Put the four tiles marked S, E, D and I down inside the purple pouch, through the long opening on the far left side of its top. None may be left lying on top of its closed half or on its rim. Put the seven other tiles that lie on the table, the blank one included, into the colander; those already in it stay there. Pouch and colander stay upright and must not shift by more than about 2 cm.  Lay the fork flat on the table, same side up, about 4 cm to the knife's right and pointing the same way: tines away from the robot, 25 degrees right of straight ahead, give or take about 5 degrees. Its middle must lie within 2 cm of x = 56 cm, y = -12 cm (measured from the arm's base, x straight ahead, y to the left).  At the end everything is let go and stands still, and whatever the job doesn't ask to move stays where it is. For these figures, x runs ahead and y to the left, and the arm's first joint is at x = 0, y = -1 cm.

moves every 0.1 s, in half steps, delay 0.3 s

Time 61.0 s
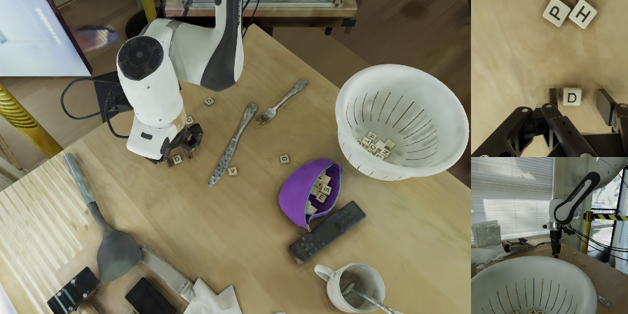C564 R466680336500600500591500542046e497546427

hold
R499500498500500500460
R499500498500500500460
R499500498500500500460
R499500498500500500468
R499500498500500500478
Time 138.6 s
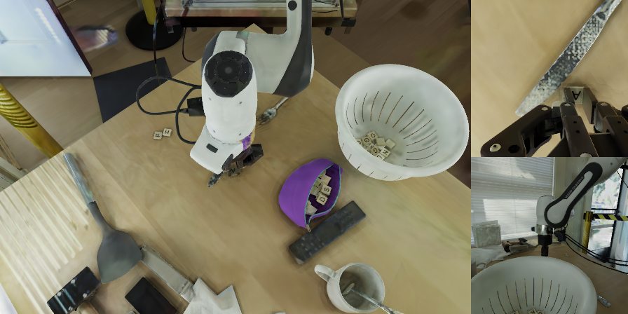C564 R499679327500600500598500518017e513546423

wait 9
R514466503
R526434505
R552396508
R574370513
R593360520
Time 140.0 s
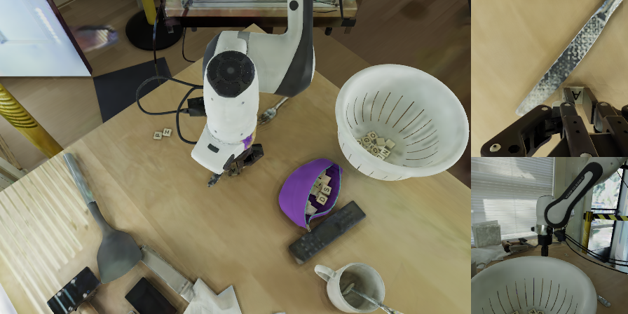C564 R499678327500600500598500519017e514545424

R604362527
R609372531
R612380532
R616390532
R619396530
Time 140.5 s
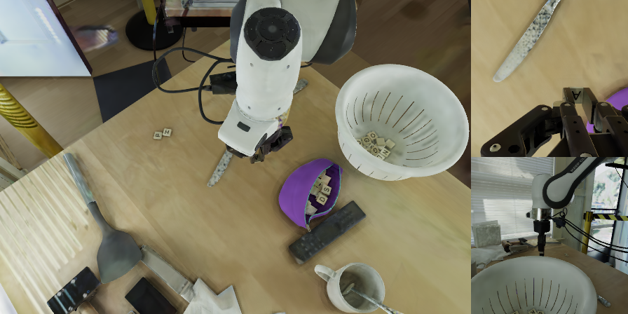C564 R513658327499600500598501519017e519534431

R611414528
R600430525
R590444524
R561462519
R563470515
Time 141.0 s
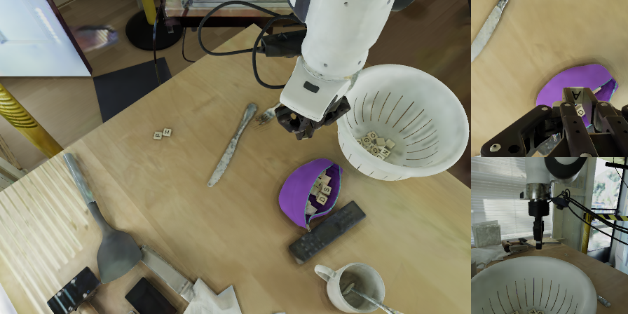C564 R535640331499600500598501519017e526525439

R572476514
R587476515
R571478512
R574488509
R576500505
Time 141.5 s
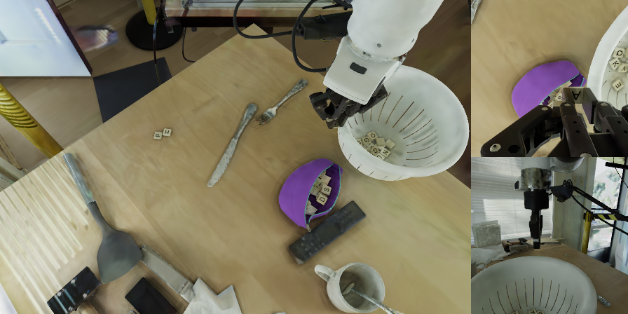C564 R549635333499600500598501519017e530523442

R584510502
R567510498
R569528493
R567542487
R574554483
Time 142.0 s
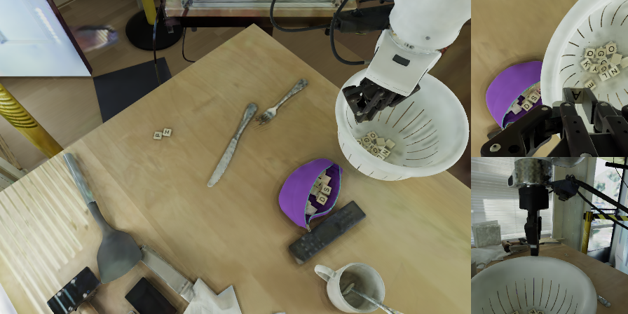C564 R563635336499600501598501519017e534524443

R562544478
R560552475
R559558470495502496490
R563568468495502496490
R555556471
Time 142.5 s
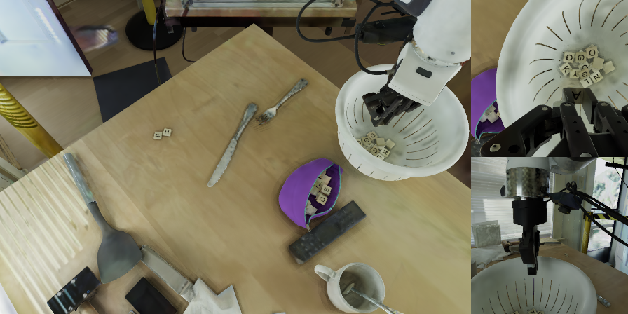C564 R574643338498600502598501519017e538527439

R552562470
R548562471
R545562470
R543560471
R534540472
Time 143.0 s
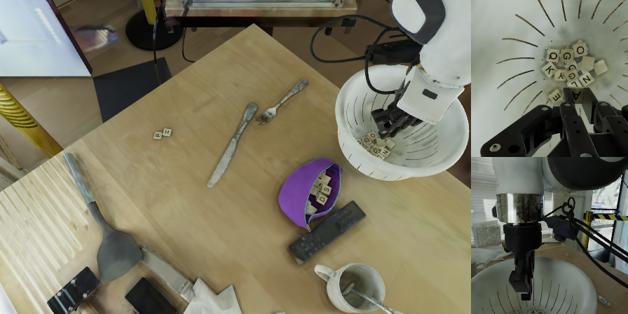C564 R581654337498600502598501519017e542534434

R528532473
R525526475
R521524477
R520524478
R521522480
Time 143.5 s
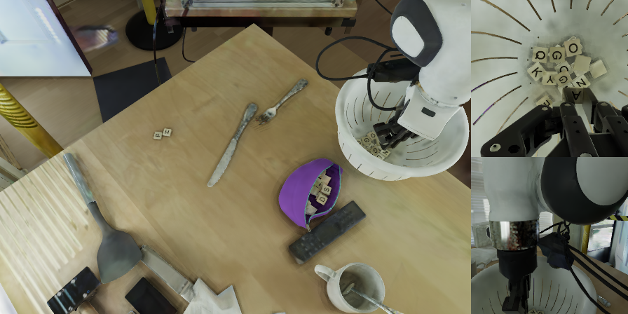C564 R585664336498600502598501519017e545540430

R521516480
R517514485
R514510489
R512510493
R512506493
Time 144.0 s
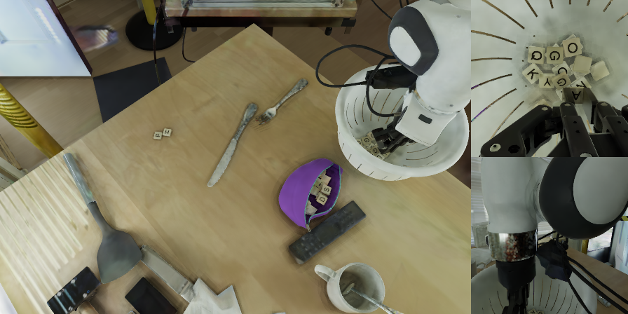C564 R586668335499600502598501519017e546542428

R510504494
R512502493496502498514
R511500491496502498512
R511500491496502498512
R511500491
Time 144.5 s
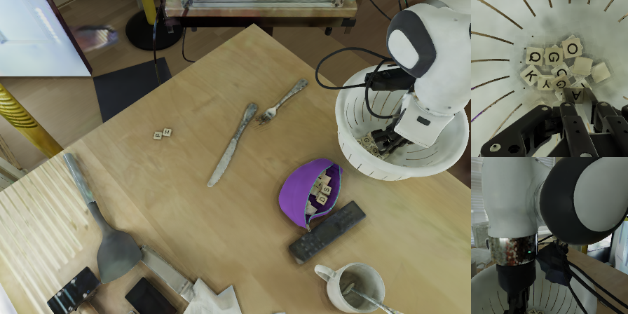C564 R586670335499600502598501519017e546543428

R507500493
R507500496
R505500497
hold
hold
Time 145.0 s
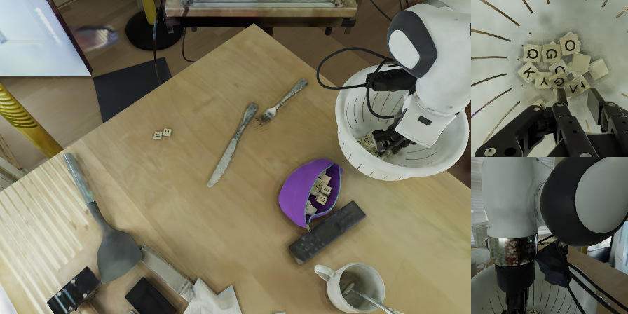C564 R587670335499600500598501518029e546543428

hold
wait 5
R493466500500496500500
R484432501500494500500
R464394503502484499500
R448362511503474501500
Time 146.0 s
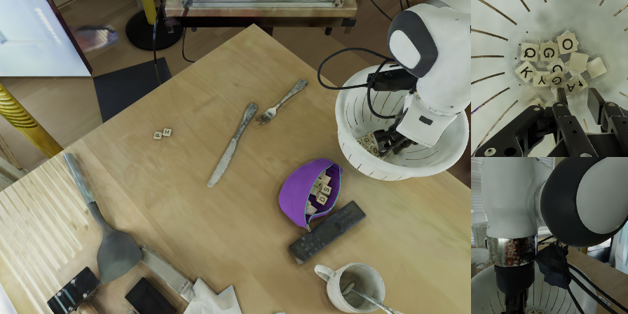C564 R588670334499600500598501518029e546543428

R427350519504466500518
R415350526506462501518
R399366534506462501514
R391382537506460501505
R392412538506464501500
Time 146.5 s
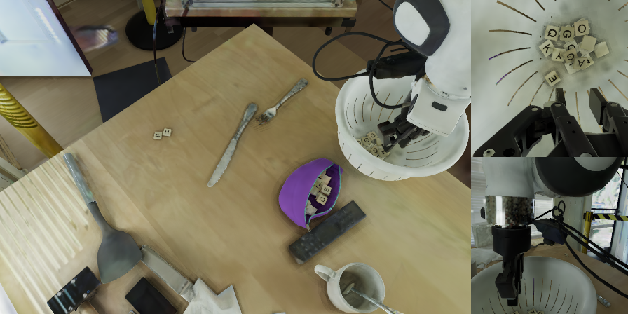C564 R582652330500600498596500528037e541536432

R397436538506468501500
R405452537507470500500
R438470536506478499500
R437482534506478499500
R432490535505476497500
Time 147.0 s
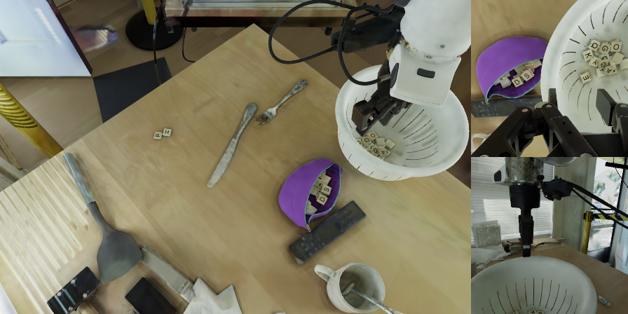C564 R562633330499600497589502546047e532526440

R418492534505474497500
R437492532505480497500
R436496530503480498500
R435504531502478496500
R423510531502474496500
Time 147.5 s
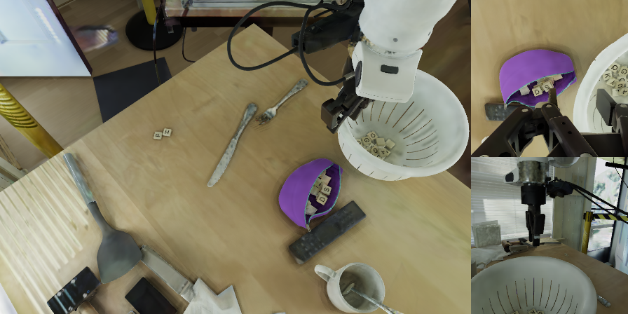C564 R547631331498600499583502556047e528523442

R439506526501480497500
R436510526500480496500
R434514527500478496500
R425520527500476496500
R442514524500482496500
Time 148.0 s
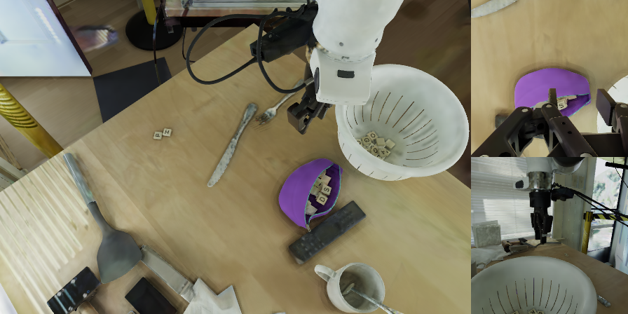C564 R534634332498600500576501565047e523523442

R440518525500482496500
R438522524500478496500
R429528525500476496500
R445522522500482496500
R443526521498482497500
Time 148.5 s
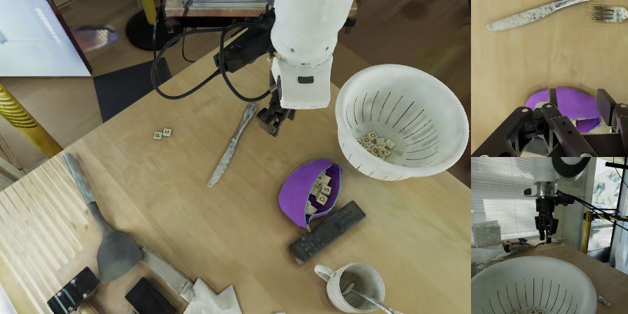C564 R521638334498600500568501573047e519523443

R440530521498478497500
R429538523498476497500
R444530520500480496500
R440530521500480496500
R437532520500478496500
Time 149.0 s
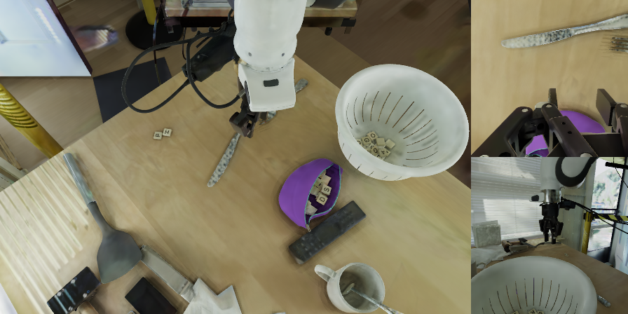C564 R510642336498600500561501579047e516523443

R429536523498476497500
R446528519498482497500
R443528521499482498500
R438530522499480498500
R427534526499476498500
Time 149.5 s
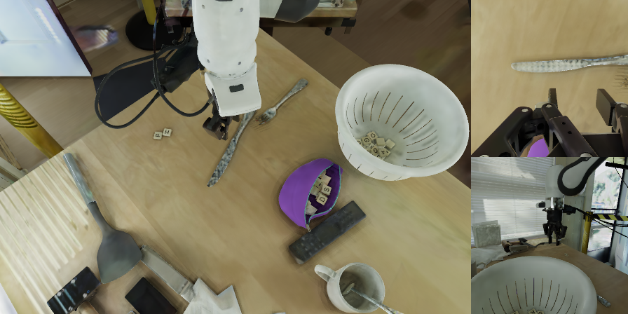C564 R497649339499600500551500586047e511525441

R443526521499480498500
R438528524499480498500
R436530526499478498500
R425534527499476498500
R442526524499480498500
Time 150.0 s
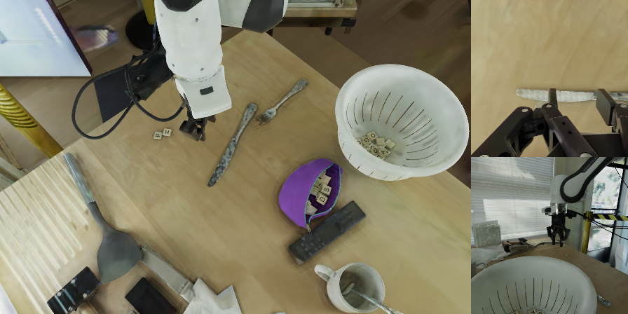C564 R483655342499600501541500591047e506527440

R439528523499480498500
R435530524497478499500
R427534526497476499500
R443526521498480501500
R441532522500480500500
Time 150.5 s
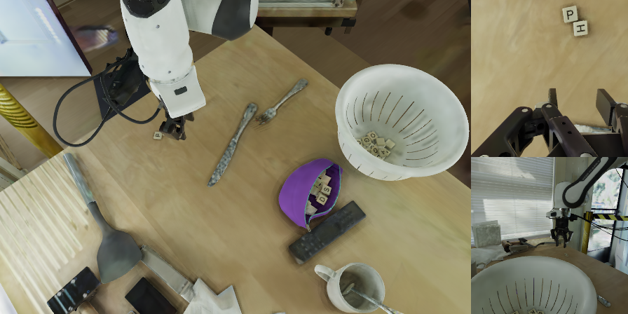C564 R471660346500600501531499595047e500529440

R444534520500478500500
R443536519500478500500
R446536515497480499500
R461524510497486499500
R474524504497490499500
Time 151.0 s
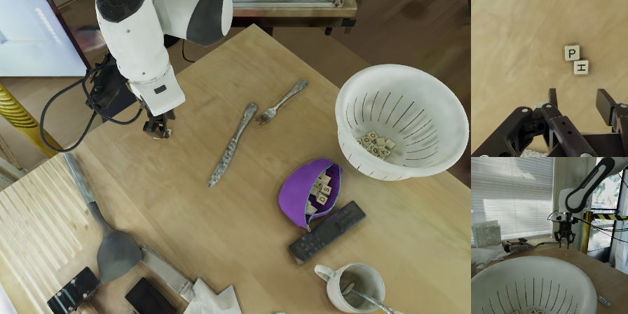C564 R459666351500600501521499598047e495532439

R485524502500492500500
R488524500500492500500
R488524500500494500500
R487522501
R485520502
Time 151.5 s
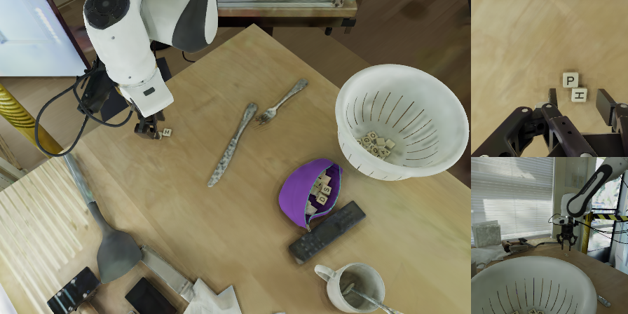C564 R453672353500600500516500599047e491535438

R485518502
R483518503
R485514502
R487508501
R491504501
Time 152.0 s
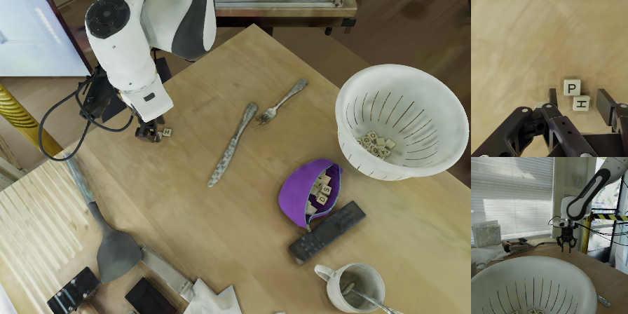C564 R452676353500600501515499599047e490537437

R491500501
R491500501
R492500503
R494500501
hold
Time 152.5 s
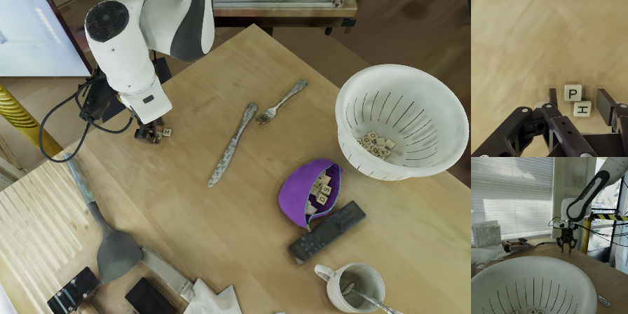C564 R452677353500600501515499599047e489539436

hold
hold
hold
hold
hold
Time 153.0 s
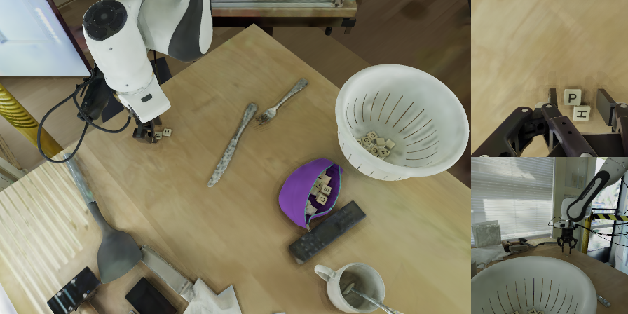C564 R450677353500600500513500599047e489539437

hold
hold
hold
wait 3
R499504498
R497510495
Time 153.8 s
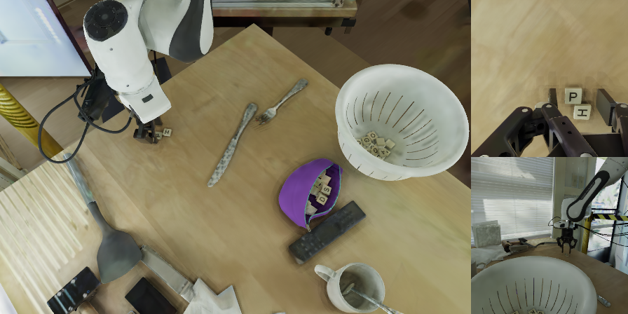C564 R451677353500600500513500599047e490539436

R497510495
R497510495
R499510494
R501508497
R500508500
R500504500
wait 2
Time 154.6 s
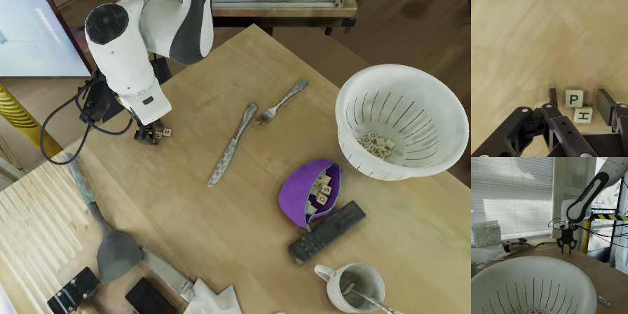C564 R451679353500600500513500599047e489540436

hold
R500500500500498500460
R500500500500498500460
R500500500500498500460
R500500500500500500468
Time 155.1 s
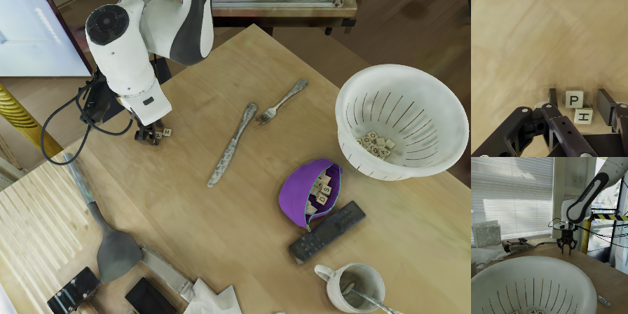C564 R451680353500600500513500599045e489540436

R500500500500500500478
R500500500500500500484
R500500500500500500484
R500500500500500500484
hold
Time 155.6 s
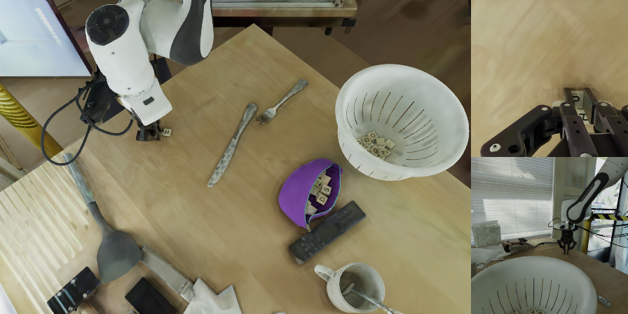C564 R451679353500600500513500599017e490539436

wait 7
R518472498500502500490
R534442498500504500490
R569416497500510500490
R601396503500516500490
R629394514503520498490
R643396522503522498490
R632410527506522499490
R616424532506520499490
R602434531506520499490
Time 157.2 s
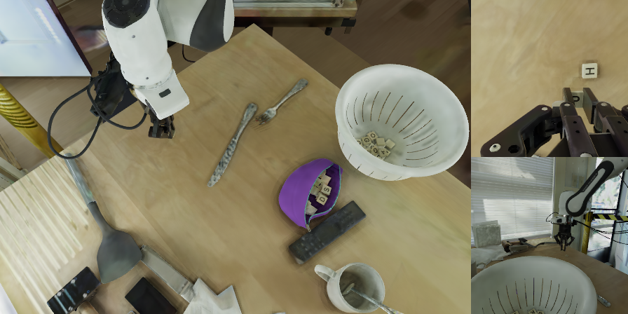C564 R463668348499600498517503598017e496532439

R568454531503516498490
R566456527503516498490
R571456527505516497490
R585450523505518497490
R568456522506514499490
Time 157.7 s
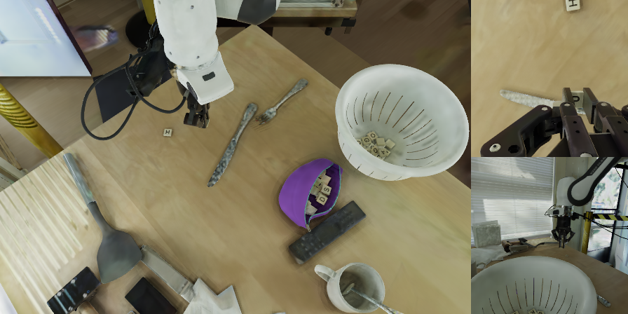C564 R482657348499600498525502597017e505524444

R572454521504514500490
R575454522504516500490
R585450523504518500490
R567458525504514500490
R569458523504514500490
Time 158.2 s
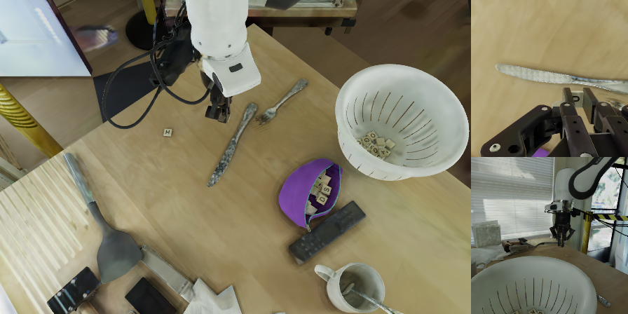C564 R495650348500600498532502595017e510521447

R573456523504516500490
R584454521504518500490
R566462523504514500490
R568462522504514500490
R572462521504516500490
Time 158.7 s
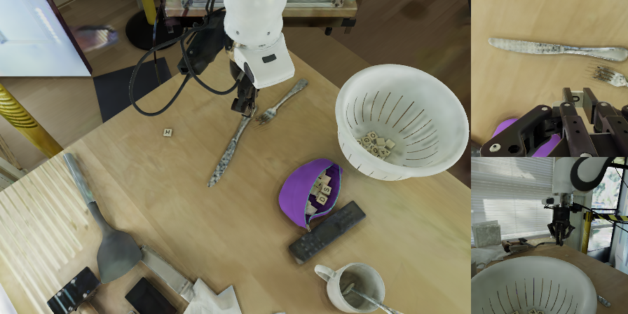C564 R508645347500600498538502593017e515518450

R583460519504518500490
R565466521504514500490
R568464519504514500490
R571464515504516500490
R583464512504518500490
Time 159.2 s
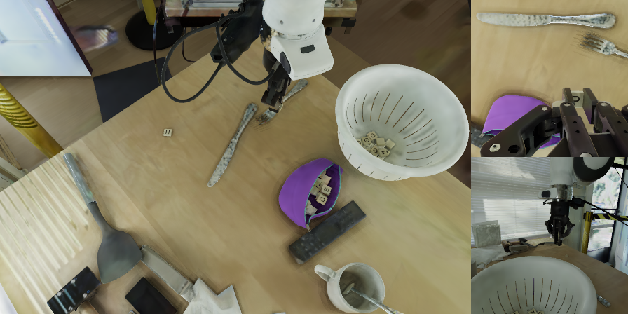C564 R521640347500600498543502590017e518516452

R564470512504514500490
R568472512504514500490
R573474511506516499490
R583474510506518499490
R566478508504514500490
